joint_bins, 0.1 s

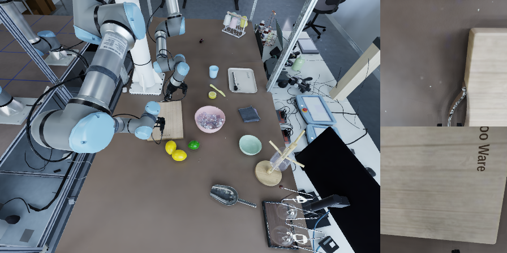R joints 12 -121 113 -36 120 75, 79 -516 35, -37 8 -93, 11 -99 -13, 0. L joints -14 -160 -57 -97 -127 -88, 175 -198 33, -46 -6 -88, 14 -99 0, 20. Camera 421 -1127 1002, -4 57 -82, 100 7 0

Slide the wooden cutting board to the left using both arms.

128 128 128 128 128 128 0 128 128 128 128 128 128 57
